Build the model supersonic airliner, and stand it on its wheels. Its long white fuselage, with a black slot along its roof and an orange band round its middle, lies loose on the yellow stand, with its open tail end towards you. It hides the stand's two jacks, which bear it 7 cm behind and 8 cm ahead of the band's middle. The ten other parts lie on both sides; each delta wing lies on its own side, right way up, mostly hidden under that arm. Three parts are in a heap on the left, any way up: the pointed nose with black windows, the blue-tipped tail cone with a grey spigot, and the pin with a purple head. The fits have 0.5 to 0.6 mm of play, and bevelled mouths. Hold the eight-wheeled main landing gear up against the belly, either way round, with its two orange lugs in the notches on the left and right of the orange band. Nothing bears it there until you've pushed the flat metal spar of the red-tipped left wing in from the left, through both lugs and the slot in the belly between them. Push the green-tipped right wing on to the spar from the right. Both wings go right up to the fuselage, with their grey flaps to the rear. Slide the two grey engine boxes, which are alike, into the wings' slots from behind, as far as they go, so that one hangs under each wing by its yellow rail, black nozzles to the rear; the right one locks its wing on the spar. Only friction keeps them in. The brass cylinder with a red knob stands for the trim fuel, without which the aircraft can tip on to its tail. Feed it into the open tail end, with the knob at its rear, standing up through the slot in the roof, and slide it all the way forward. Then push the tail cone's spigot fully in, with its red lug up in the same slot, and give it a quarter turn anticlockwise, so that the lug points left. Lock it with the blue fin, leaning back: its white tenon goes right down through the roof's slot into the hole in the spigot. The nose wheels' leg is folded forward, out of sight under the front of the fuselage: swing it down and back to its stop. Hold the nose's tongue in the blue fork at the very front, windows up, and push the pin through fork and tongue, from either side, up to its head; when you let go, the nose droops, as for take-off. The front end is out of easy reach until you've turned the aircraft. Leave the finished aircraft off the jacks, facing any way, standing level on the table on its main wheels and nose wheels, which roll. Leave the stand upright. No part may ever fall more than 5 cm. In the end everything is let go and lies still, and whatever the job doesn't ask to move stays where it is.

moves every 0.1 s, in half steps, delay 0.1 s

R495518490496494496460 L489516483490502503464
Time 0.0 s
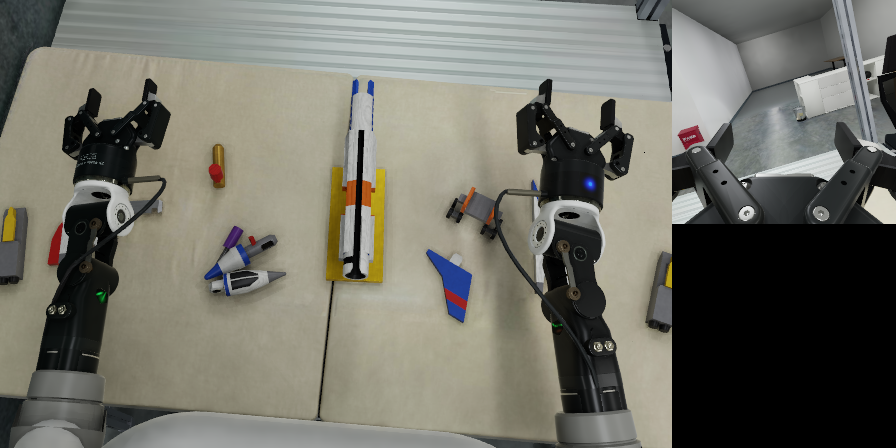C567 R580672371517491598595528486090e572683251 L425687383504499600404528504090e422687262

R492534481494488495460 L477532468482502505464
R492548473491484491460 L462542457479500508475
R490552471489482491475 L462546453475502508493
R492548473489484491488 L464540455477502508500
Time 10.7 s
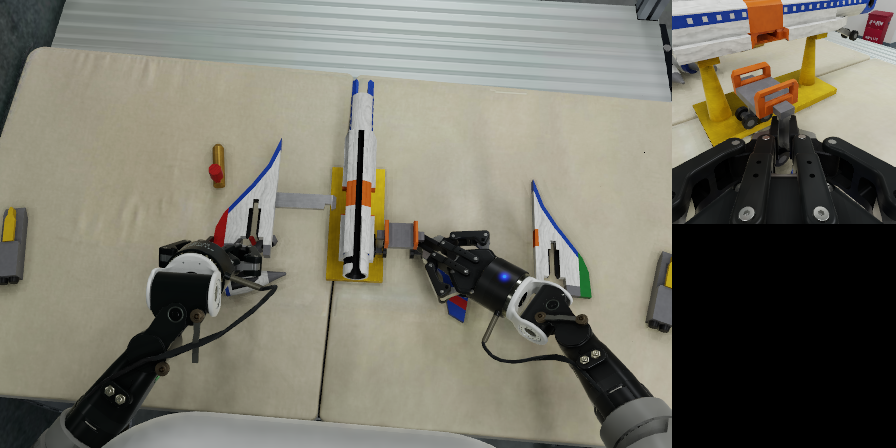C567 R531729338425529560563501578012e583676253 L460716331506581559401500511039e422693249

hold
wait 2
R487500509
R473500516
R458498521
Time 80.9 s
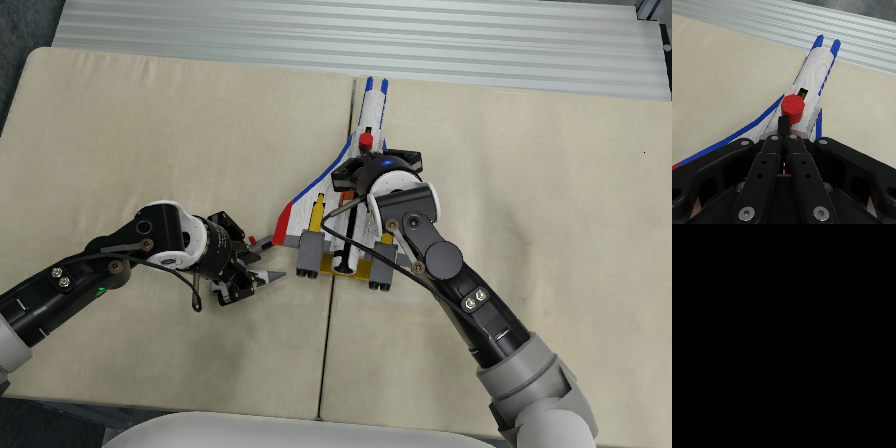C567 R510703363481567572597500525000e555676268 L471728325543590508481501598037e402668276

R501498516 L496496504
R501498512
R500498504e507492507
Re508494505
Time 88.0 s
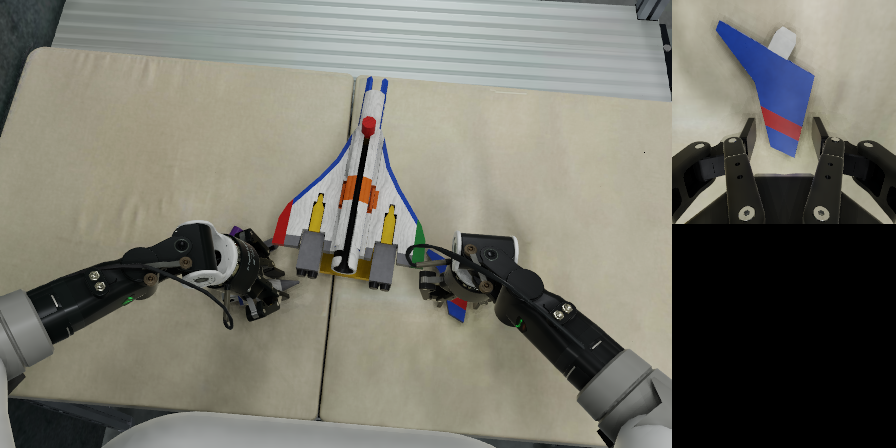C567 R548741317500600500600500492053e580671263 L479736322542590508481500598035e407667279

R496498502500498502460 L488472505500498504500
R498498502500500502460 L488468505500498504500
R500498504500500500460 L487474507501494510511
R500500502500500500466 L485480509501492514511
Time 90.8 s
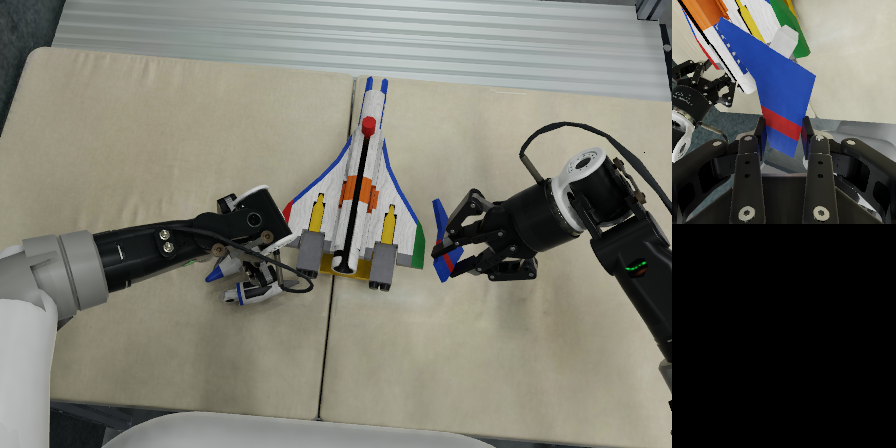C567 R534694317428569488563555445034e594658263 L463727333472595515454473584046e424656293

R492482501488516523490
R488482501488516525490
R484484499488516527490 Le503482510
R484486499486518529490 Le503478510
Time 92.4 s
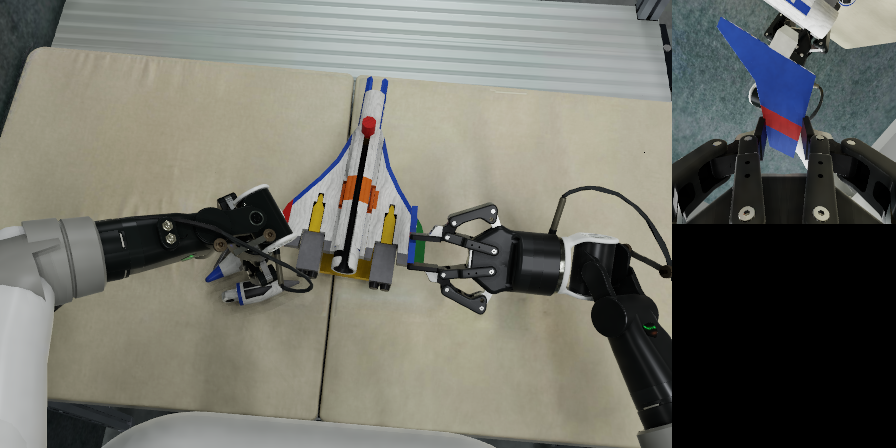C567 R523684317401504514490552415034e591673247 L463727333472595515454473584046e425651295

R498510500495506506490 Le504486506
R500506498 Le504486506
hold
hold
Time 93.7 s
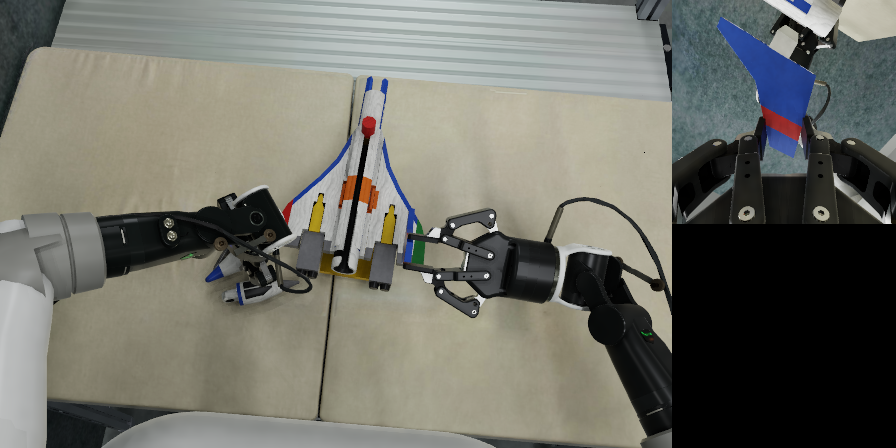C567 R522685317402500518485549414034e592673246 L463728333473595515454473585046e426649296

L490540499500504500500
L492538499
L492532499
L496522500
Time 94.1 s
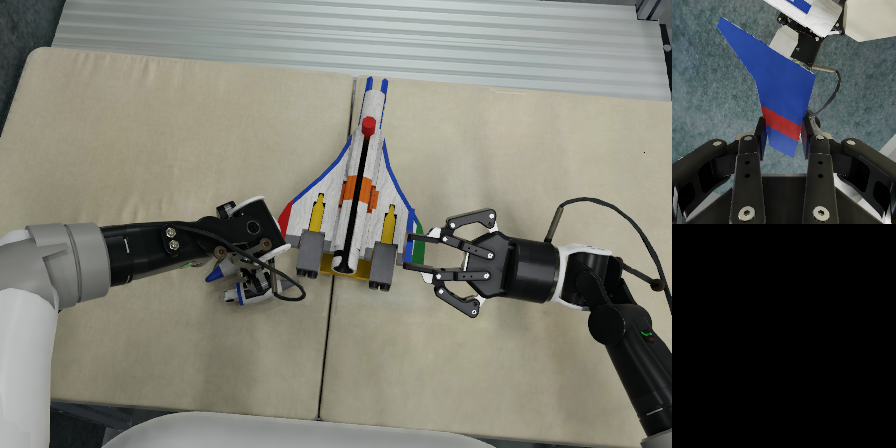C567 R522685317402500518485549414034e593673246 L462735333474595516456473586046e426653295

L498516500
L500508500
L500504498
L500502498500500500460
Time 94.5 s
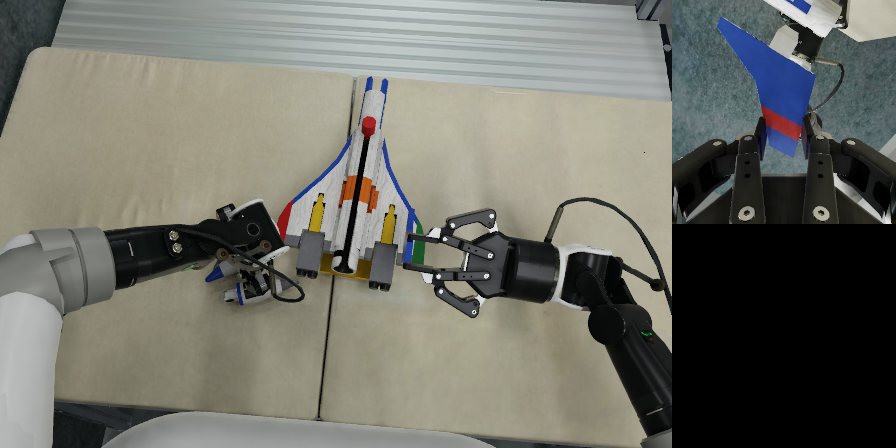C567 R522685317402500518485549414034e593673246 L461737333474595516456473586046e427654294

L500502498500500500460
L500502500500500500465
L500502500500500500465
L500502500500500500465
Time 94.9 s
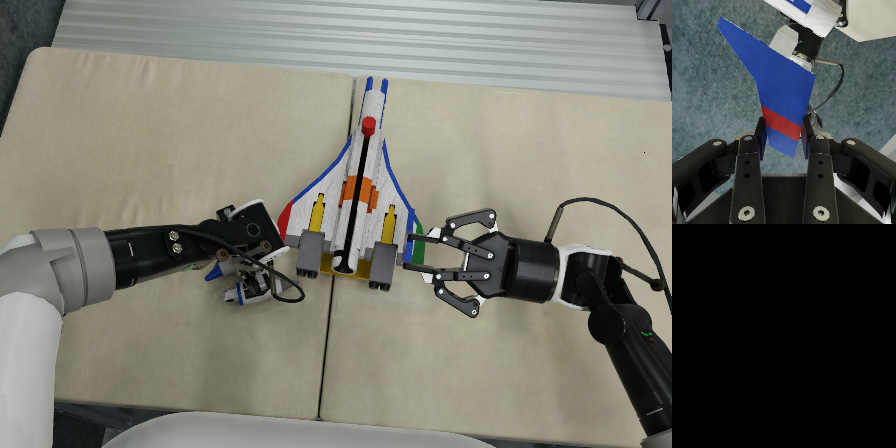C567 R522685317402500518485549414034e593673246 L461737333474595516456473586036e427654294

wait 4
L498486498500498500490
L496472498500496500490
L484458505502486502490
L476454506504476504490
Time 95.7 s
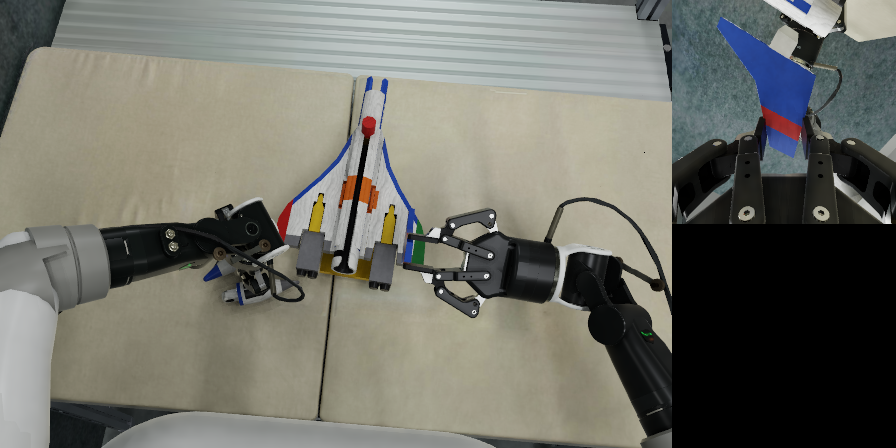C567 R522685317402500518485549414034e593673246 L460734333473595515454473585036e425653295

L472462506504472504490
L468470505504468504490
L466480505504466504490
L468488505504468504490
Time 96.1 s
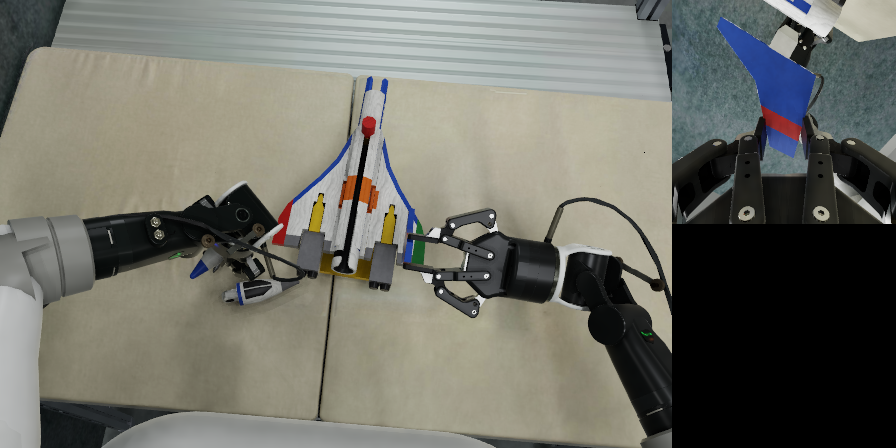C567 R522685317402500518485549414034e593673246 L455727333467594512438469572036e423650295

L466496505502468506490
L466502503502466506490
L468510501504466504490e506496504
L472516498502468504490e510498503
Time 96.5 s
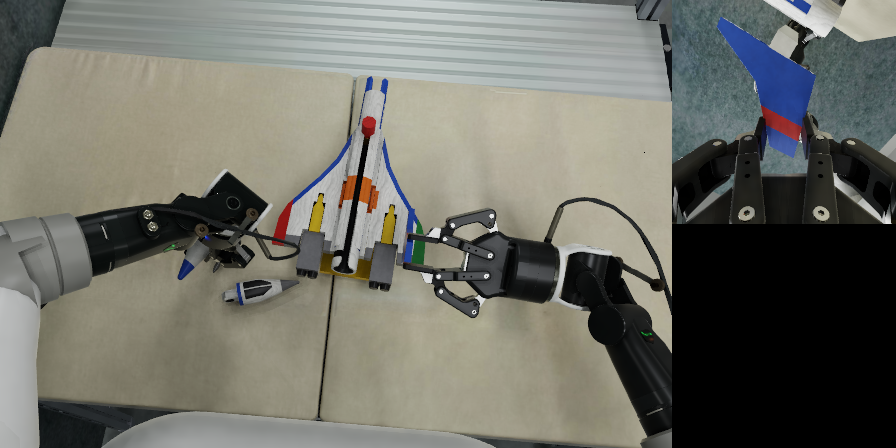C567 R522685317402500518485549414034e593673246 L447727334462592505423465554036e422650295

L470520506504472506490
L480526502502476504490
L486524497500482504490
L492520499500488502490
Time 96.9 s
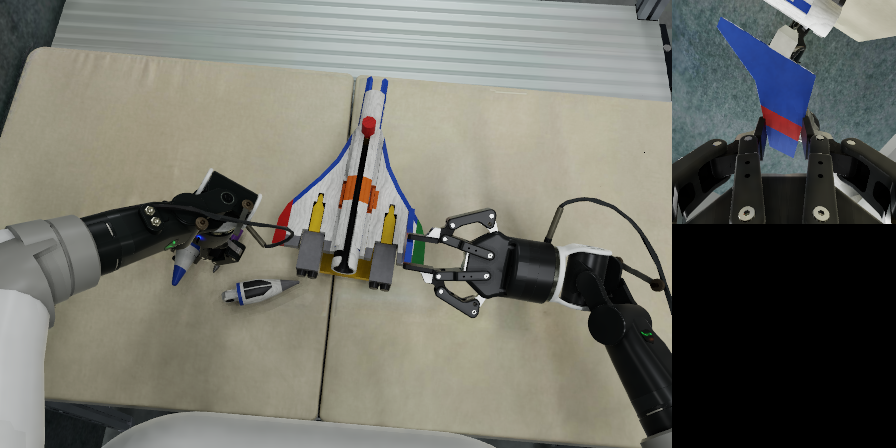C567 R522685317402500518485549414034e593673246 L442732334458591499416461537036e424652295

L496518500500492500490
L498516498500494500490
L498514498500496500490
L500508500
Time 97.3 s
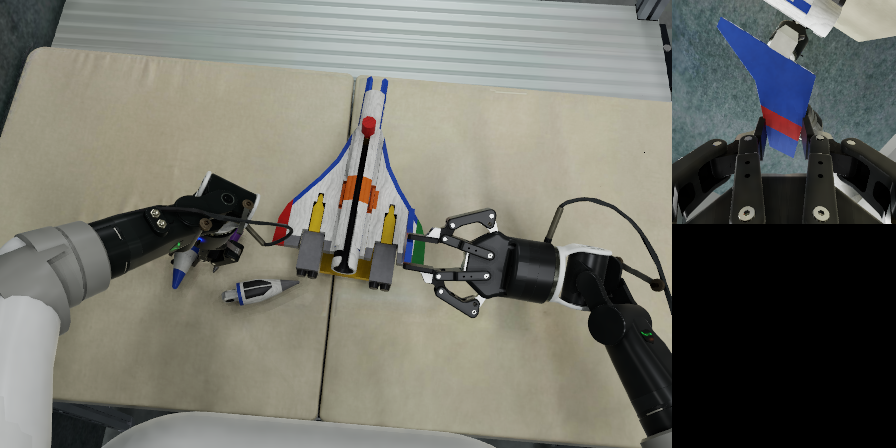C567 R522685317402500518485549414034e593673246 L440735334457590497414460533036e426654294

L502508500
L502512500
L502508498500498500514
L502502498500498500507
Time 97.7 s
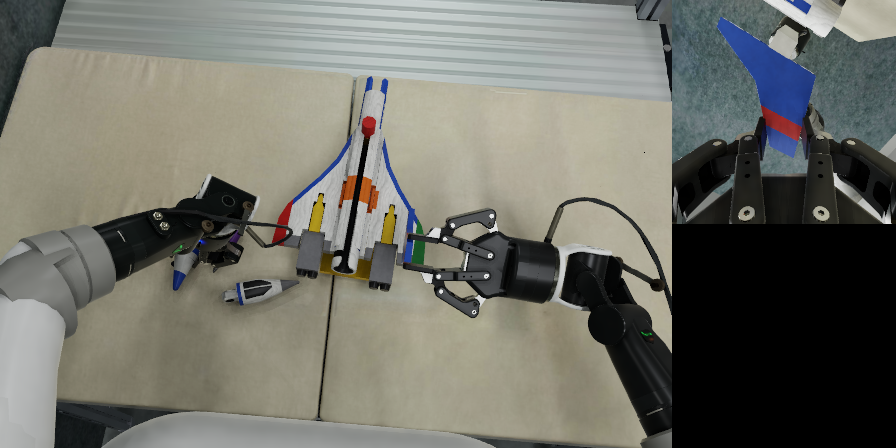C567 R522685317402500518485549414034e593673246 L440737334457590497414460532036e427656294

hold
hold
hold
hold
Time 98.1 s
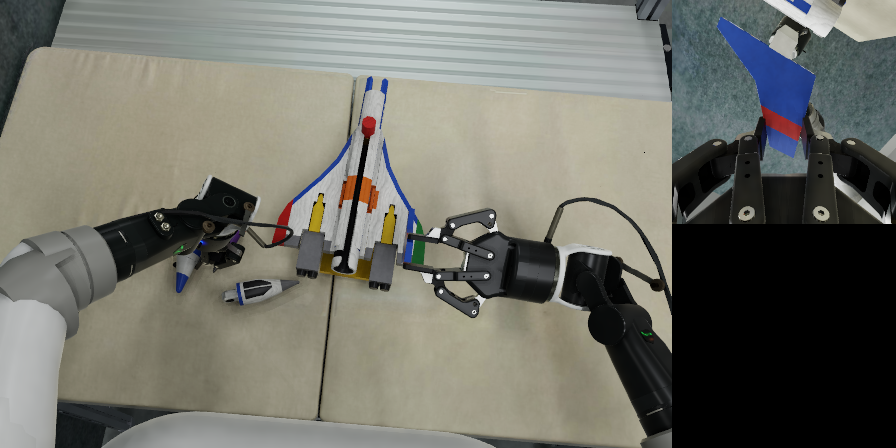C567 R522685317402500518485549414034e593673246 L440737334457590497414460532043e427656293

L502500500501502490500
L502502502503504482500
L494502502504502476500
L496504500506502469500
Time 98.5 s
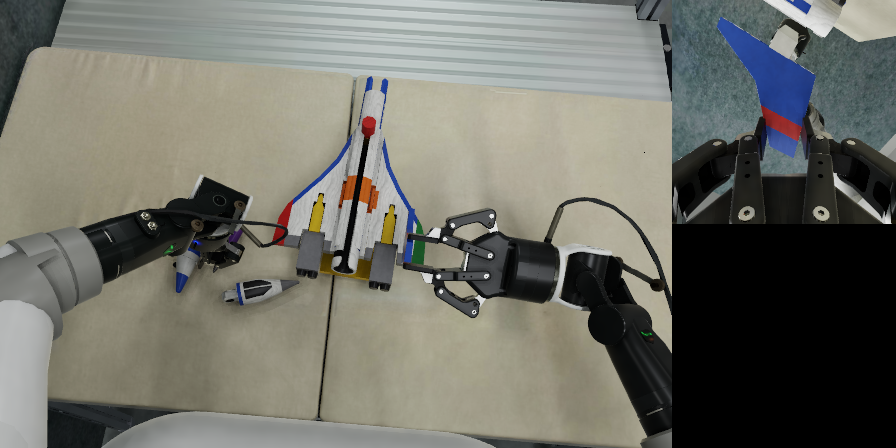C567 R522685317402500518485549414034e593673246 L442737334466594499411468533043e422655293

L494502500507502467500
L492502499505502467500
L492502499503502468500
L492502499503500468500
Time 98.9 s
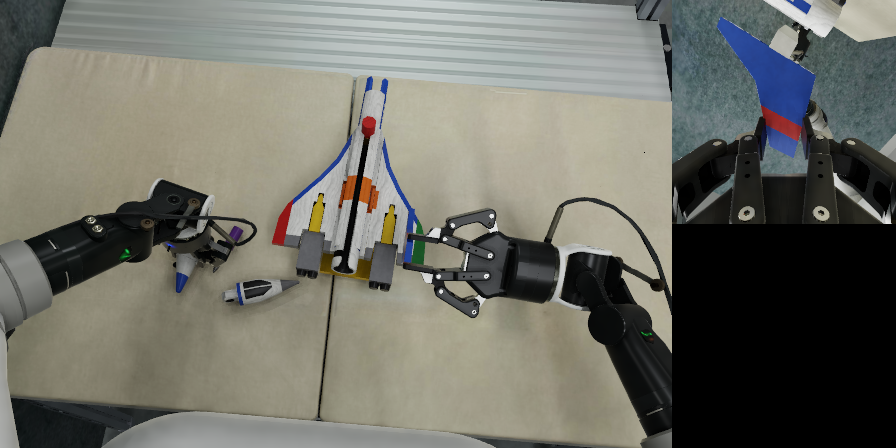C567 R522685317402500518485549414034e593673246 L442738335490599504407489534043e410656288

L492502497499498468500
L492502497498498470500
L492502499496498472500
L492502499492498473500
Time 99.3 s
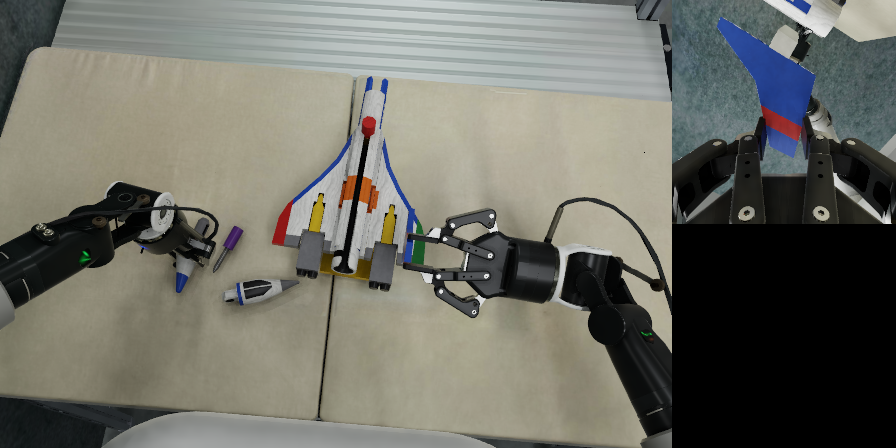C567 R522685317402500518485549414034e593673246 L442738334514599504407512535043e402657284

L494500500492498479500
L494500500495498484500
L496500500497500490460
L494502500500500498460
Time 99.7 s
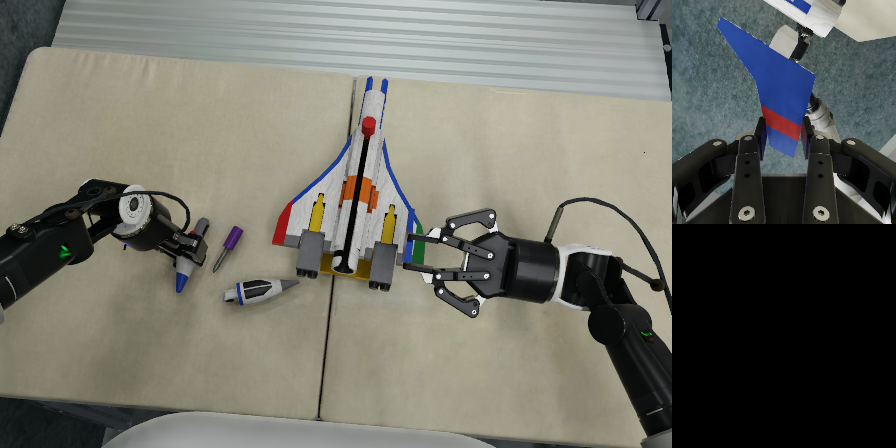C567 R522685317402500518485549414034e593673246 L442738334529596499410528533039e400658282

L496502500500500500465
L496502500500500500465
L498502500500498500465
L498502498
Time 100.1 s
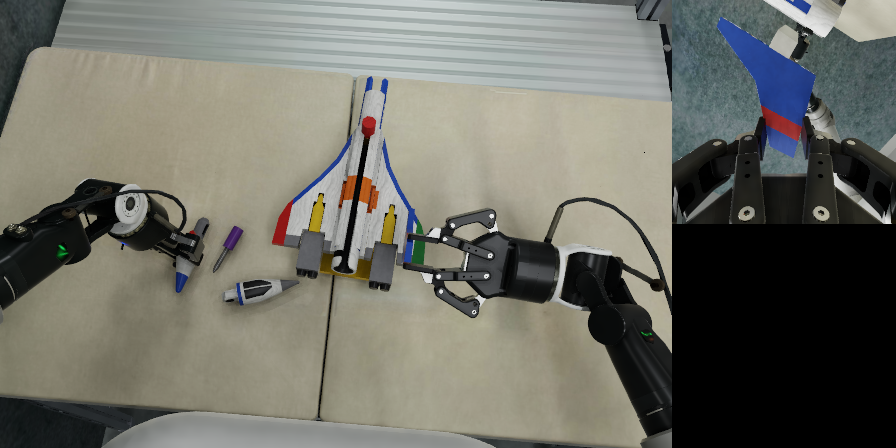C567 R522685317402500518485549414034e593673246 L442738334530595499410528533036e400658282

hold
hold
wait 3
L498500500503500508490
L498500500505500516490
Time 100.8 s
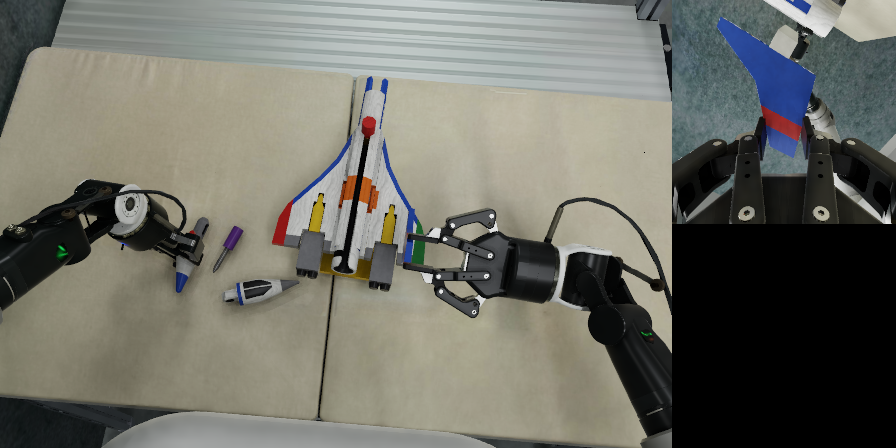C567 R522685317402500518485549414034e593673246 L442738334529596500410527533036e400658282

L496500500508502523490
L498500500508502527490
L502498500508502527490
L502498500510502529490
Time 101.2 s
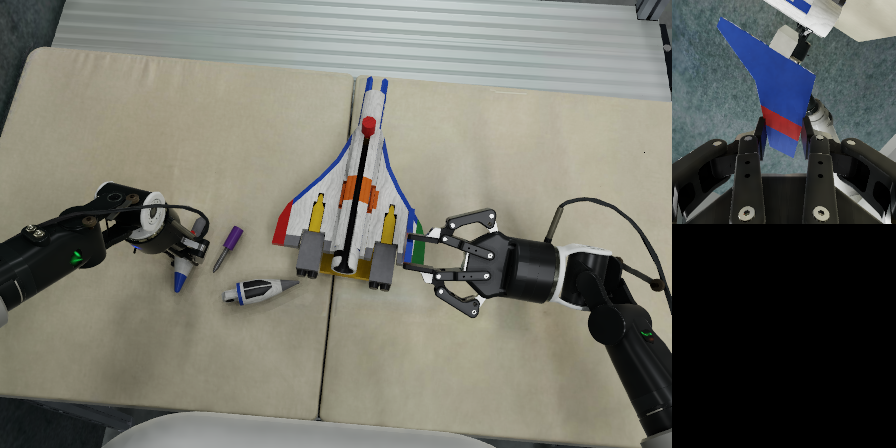C567 R522685317402500518485549414034e593673246 L441738335512599505406509534036e401657283

L502500500510502529490
L506500500510502527490
L504500500510502527490
L504500500510502527490
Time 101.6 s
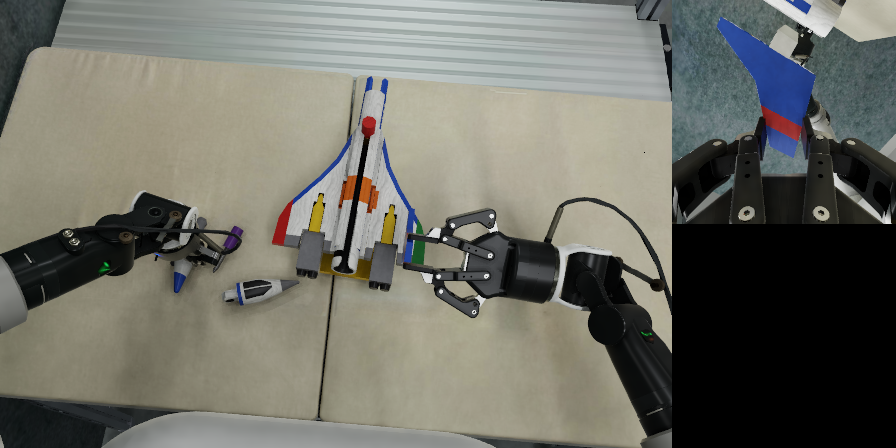C567 R522685317402500518485549414034e593673246 L440738335490599513407486534036e405656286

L504500500508502523490
L506502500505502518490
L504502500503502510514
L504502500500502502507
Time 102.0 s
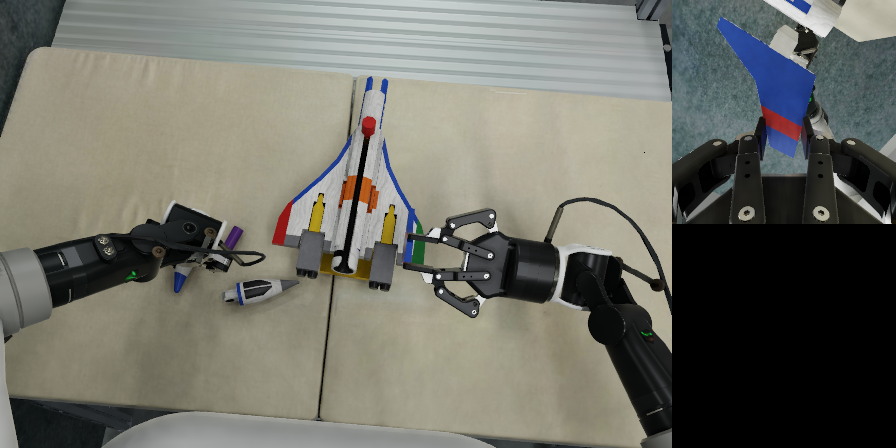C567 R522685317402500518485549414034e593673246 L440738335475595519411470533036e410656288

L504502498
L504498500
hold
hold
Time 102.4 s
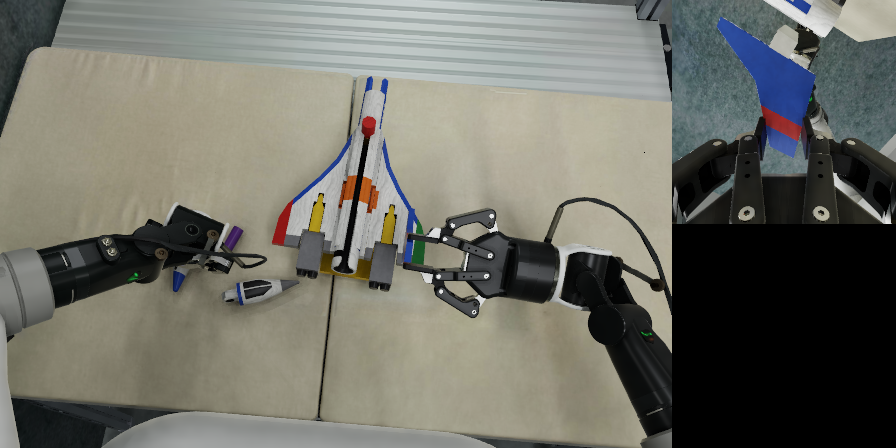C567 R522685317402500518485549414034e593673246 L440738335475595519411470534043e410656288

L502498500499500490500
L502498500501498482500
L494500498500498476500
L496502496498500470500
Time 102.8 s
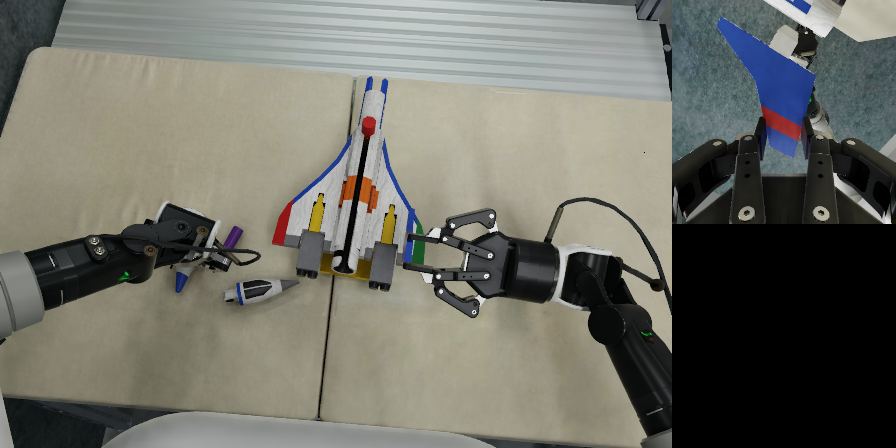C567 R522685317402500518485549414034e593673246 L442738335484597519409478534043e407657287

L494502496497500468500e453514464
L494502498499498468500e457514463
L494504495498498474500
L492502497498498480500
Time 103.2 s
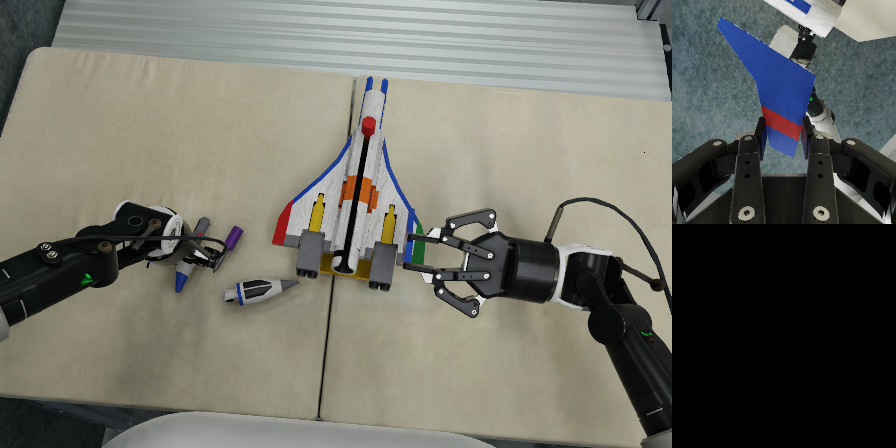C567 R522685317402500518485549414034e593673246 L442738335507598518406501535043e399658281

L494500500499498488460
L494502498500500498460
L498500500500500500464
L498500500500500500464
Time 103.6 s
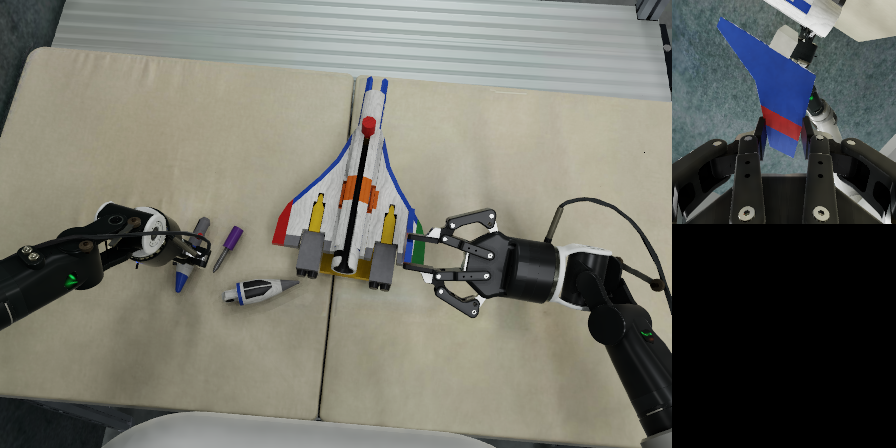C567 R522685317402500518485549414034e593673246 L442738334514597517406507534036e396659279

L498500500500500500464
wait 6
L502486498
L504472496500500498490
L521458486497498488490
L534452475496496478490
L543458466494496472490
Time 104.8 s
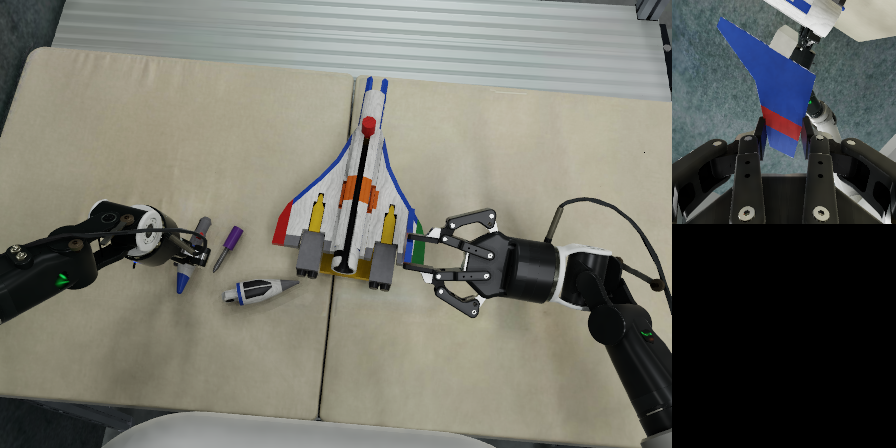C567 R522685317402500518485549414034e593673246 L444732332520597516407514533036e394657277

L545466460492494471490
L536476469494496478490
L533476467494498480490
L545470462494496472490
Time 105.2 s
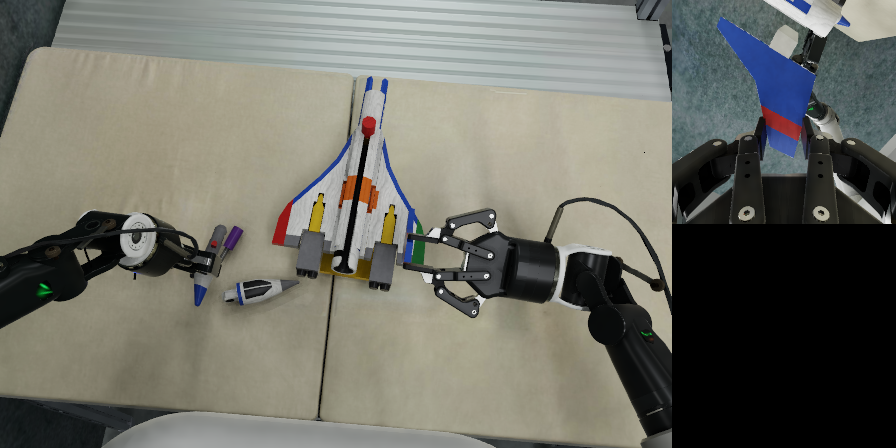C567 R522685317402500518485549414034e593673246 L453725325537592512410533529036e389657273

L534478469494496478490
L533480467494496478490
L547470462494496472490
L537478467494498478490
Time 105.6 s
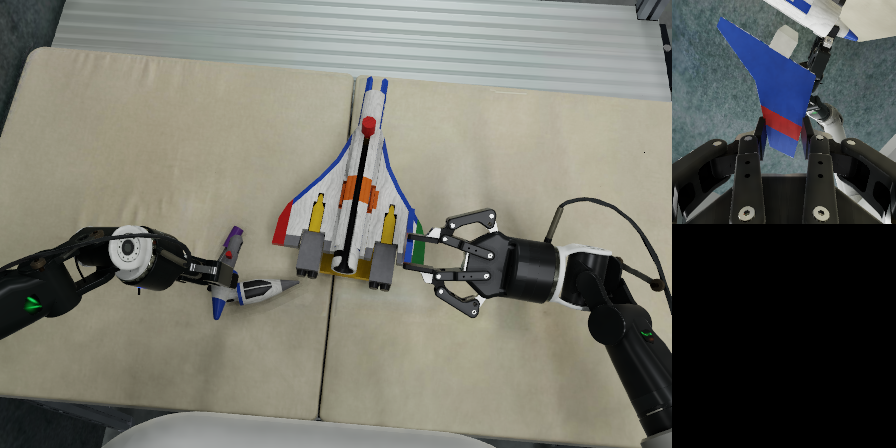C567 R522685317402500518485549414034e593673246 L461720318553584509417550524036e387659269

L538480469494498478490
L549474464492496473490
L542480469494496478490
L544482470494498478490e506528479
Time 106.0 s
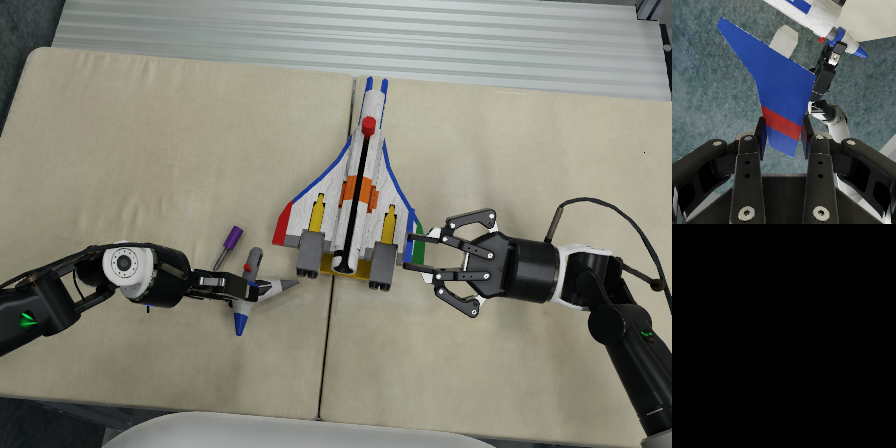C567 R522685317402500518485549414034e593673246 L470715311567574507426565519036e386662265

L557478465492498473490
L552484468492498477490
L554488472494498478490
L564488473494496474490
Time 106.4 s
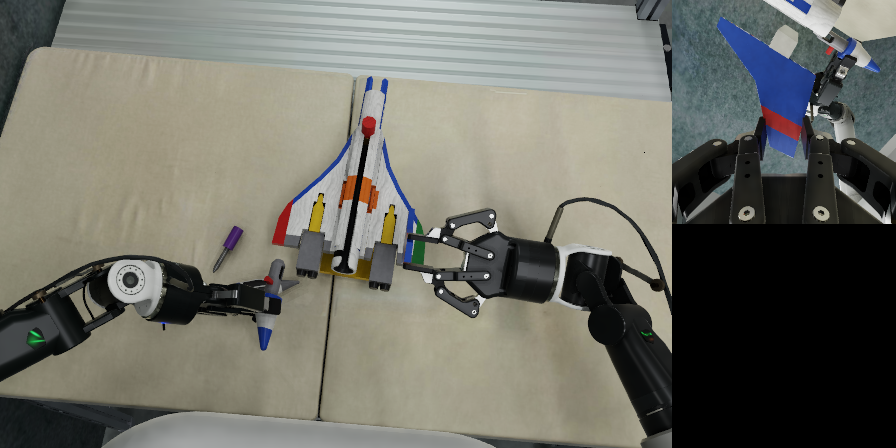C567 R522685317402500518485549414034e593673246 L479712306578563506437576514036e388667262

L562490471494498474490
L555494480494498480490
L547498490495498486490
L544498492497500488490
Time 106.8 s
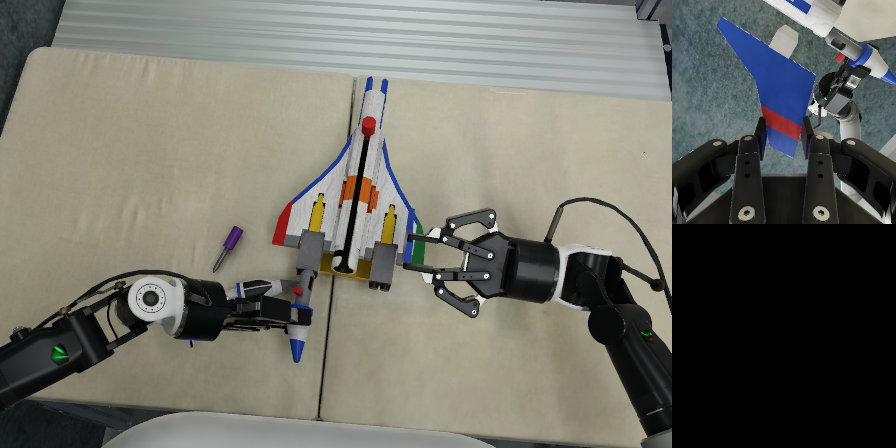C567 R522685317402500518485549414034e593673246 L490711301586551506449585509036e392673259

L536498495497500490490
L530500494497500492490
L520500494
L516500497
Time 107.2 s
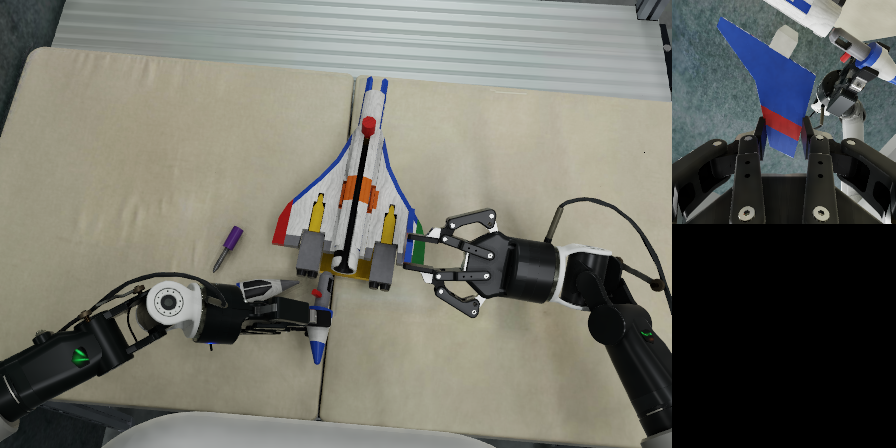C567 R522685317402500518485549414034e593673246 L496711301589546505454588507036e396677259

L516500501
L518500503500500498490
L518498503
L518498503502500496490
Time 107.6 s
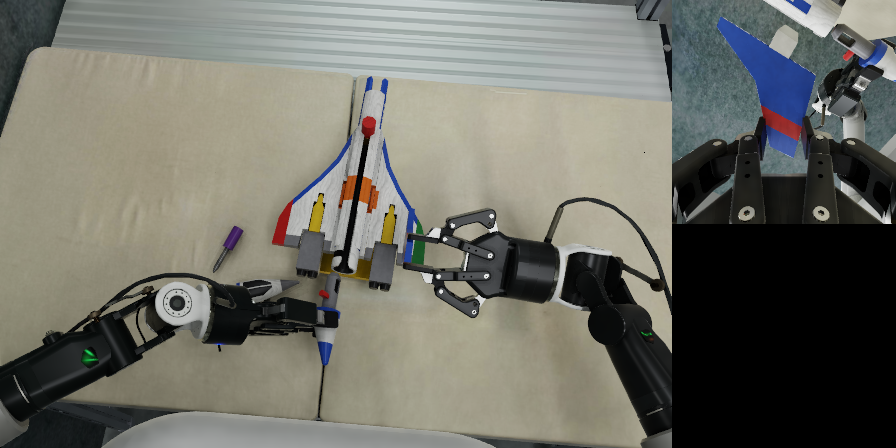C567 R522685317402500518485549414034e593673246 L499711301589545505455589507036e398678260

L514498501
L508500499
L506498500
L504498498
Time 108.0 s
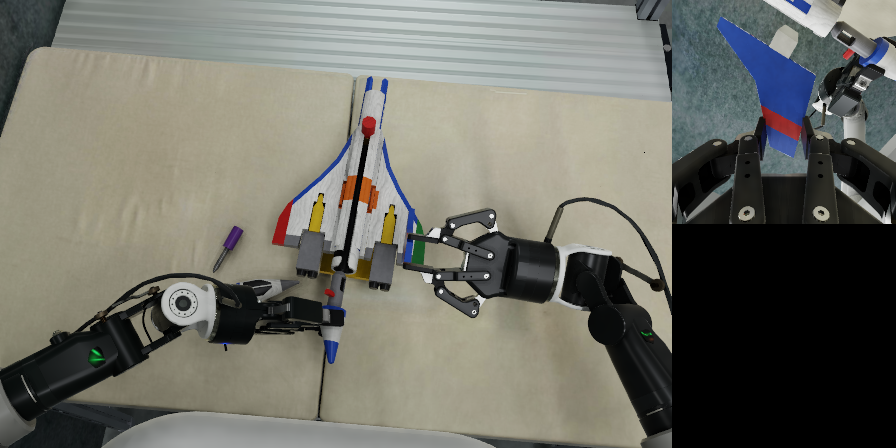C567 R522685317402500518485549414034e593673246 L501712301590544506456589507036e399679260

L504498498
L504498498
L504498500
hold
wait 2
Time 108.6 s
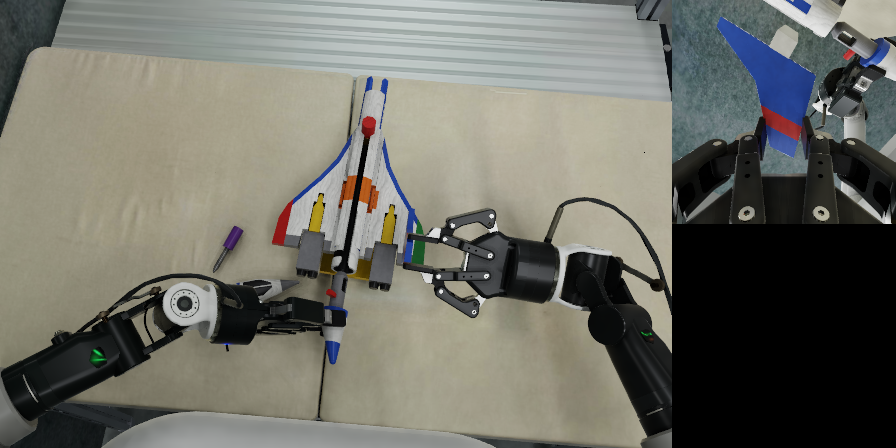C567 R522685317402500518485549414034e593673246 L501711301590544506456590507036e400679261

hold
L500500500501502508509
L500502502499502516500
L503498508502502520500
L503498512504502522500
L503494514506502524500
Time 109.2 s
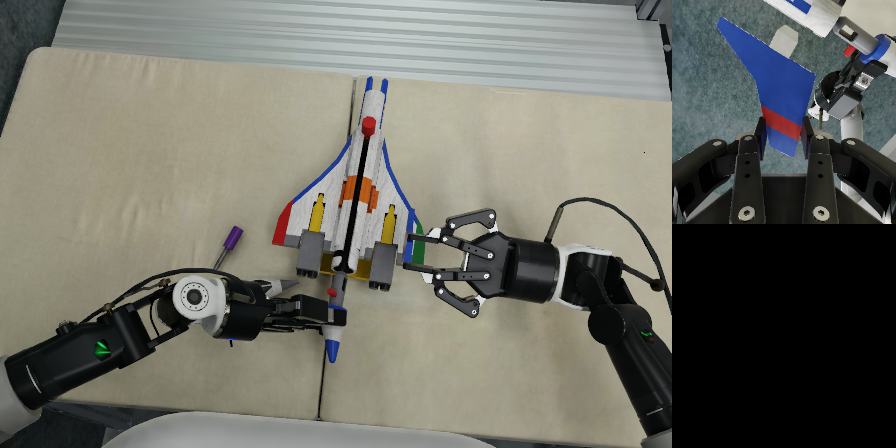C567 R522685317402500518485549414034e593673246 L501712302584555505445583508036e401677264

L503494514506502524500
L505494516506502524500
L505496516504502524500
L503496514503500514500
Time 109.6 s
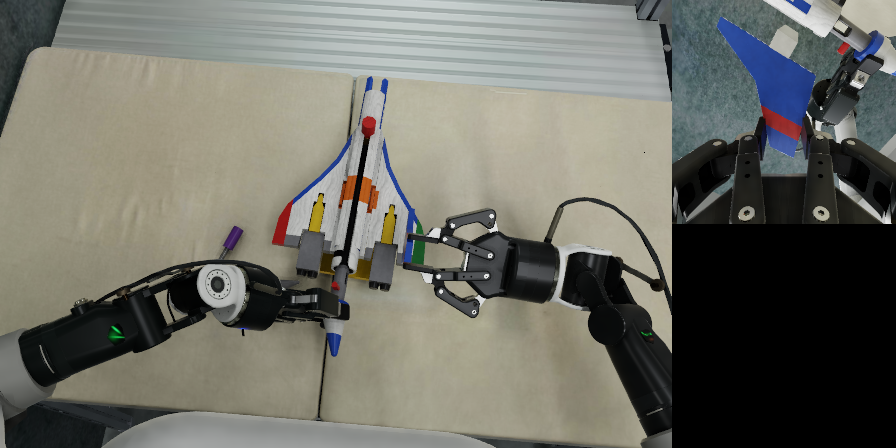C567 R522685317402500518485549414034e593673246 L501712304572569506431572511036e405674271

L501496516505500514500
L501500514504500522500
L500500500500500500500
L500500500500500500500
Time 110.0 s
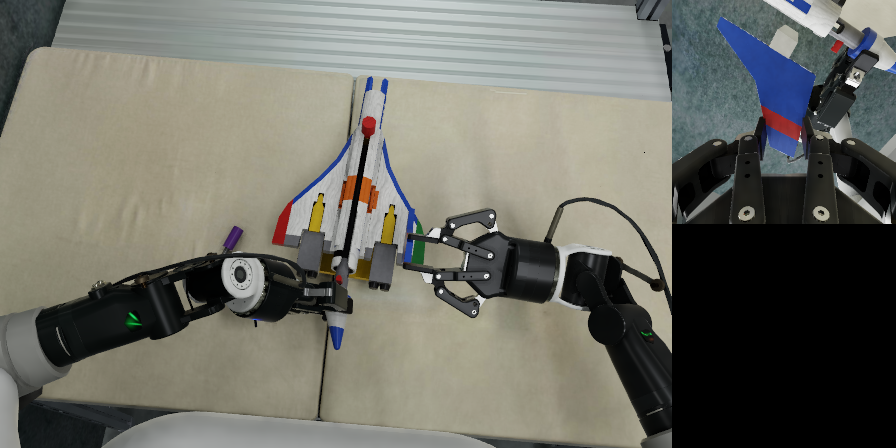C567 R522685317402500518485549414034e593673246 L502712306565576507424564513036e409672276

L494506500499498508500
hold
hold
hold
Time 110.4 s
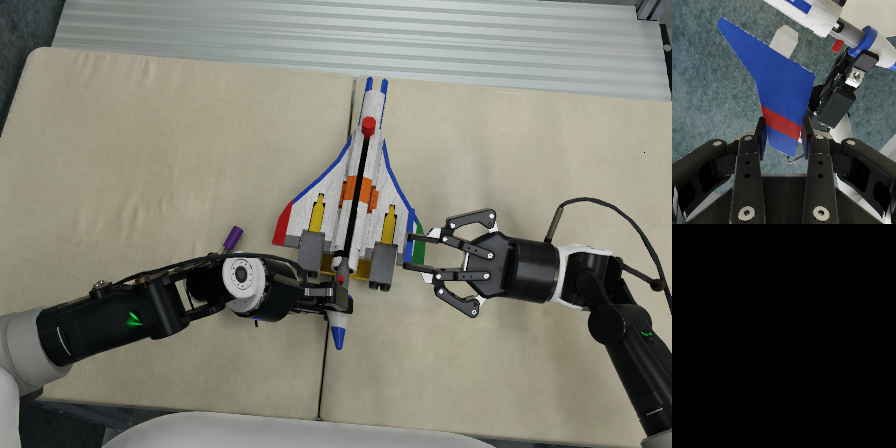C567 R522685317402500518485549414034e593673246 L502712306564577507423563512036e409671277

hold
L498500498503502508500
L498500496503502516500
L498498500503502514500
L500498506503502510500
L501498512
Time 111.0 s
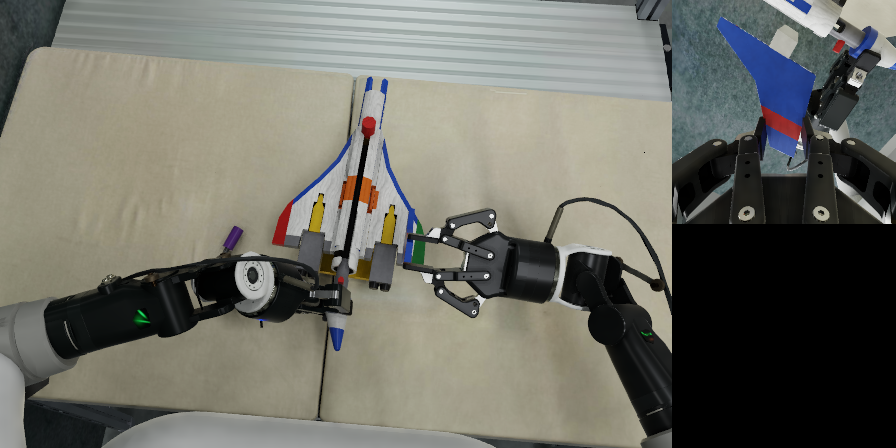C567 R522685317402500518485549414034e593673246 L501712306557582508418556514036e411670279

L503498516
L503498510e499482514
L503500510e497478516
L499498514
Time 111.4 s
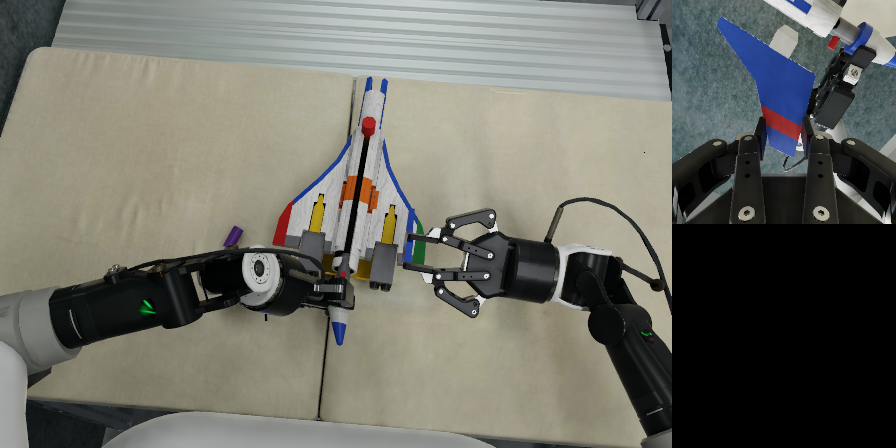C567 R522685317402500518485549414034e593673246 L502712308556582508418555515036e413667282

L499498514
L499500512
L499500512
L499500510
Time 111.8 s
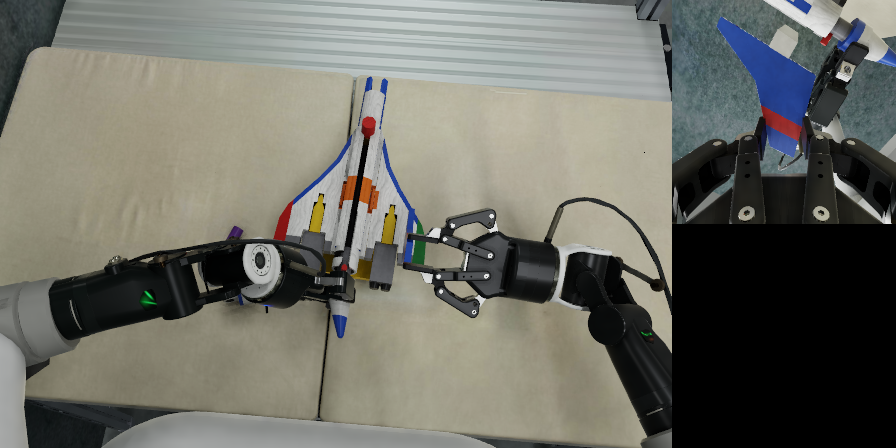C567 R522685317402500518485549414034e593673246 L502712311556582508418555515036e413665284

L501500510e499480514
L501500514e501476516
L500500500
L500500500500500500500
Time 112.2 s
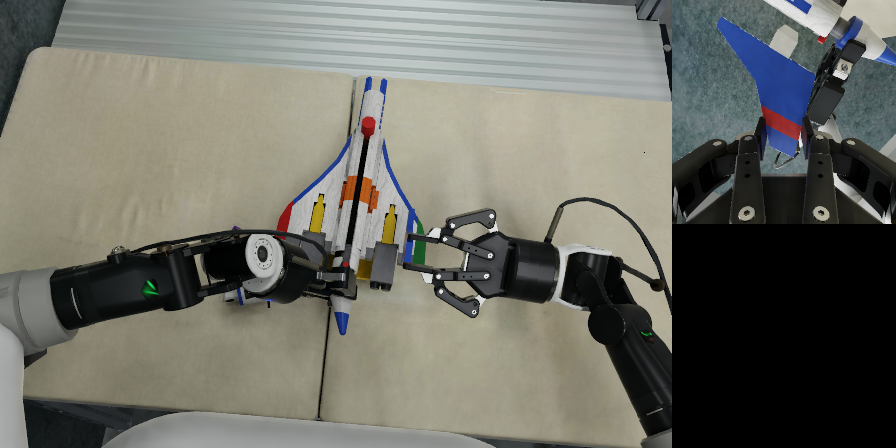C567 R522685317402500518485549414034e593673246 L503712312556583507418555515036e413663286

hold
hold
hold
hold
